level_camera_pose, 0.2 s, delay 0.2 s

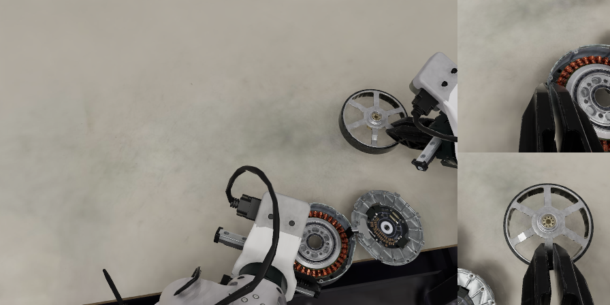R 207 620 325, -61 63 47, 62 2 78, 7. L 58 633 204, 24 64 73, 95 1 -32, 3. Camera 692, 0 90 43, 100 0 0
R552655331439563547562502578007 L515658301524564573595501468003

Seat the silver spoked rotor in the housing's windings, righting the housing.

R552655331439563547562502578000 L516665300524565572595500468000
